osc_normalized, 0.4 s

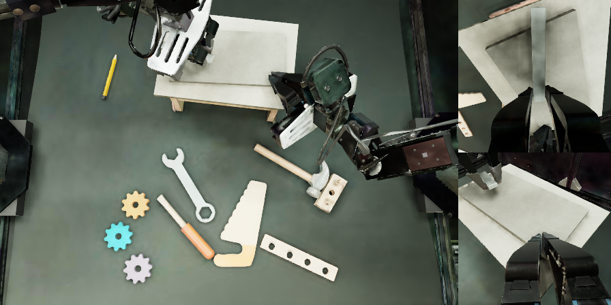R 128 -91 155, 73 58 -35, 62 -78 1, 0. L 160 25 173, 4 -17 -98, 91 -39 10, 14. Camera -113 -10 711, 20 -1 -98, -1 -100 1

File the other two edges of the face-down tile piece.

[0.001, 0.000, 0.004, 0.000, 0.000, 0.000, 1.00, -0.267, 0.017, 0.001, -0.003, -0.004, 0.002, 1.00]
